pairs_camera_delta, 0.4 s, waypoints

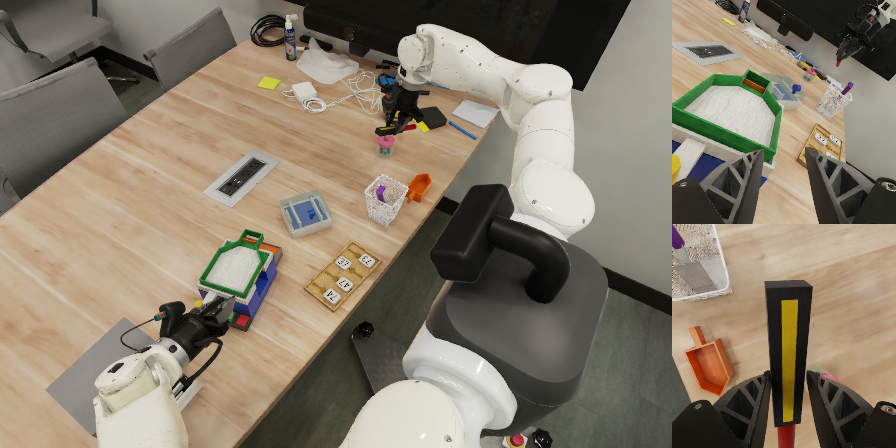R 167 -276 1188, -17 57 80, -63 -69 36, 23. L -235 168 888, 42 -45 79, 85 -13 -52, 31. Camera 956, 1 -63 -78

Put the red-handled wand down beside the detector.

R: position x=-45 y=+3 z=-66 rotation rx=-9.7 ry=-2.5 rz=+9.0 grip=-23 | L: position x=-1 y=-42 z=-23 rotation rx=+1.0 ry=+14.4 rz=-7.5 grip=+9
